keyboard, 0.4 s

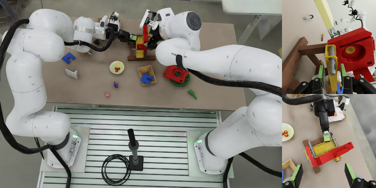R 50 861 670, -43 80 42, 36 -27 89, 88. L -24 986 749, 97 8 -21, 2 -95 -31, 38. Camera 1076, 1 92 38, 100 -1 0

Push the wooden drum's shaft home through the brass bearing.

L> a26 r6 w4 i1 e3 j1 x1
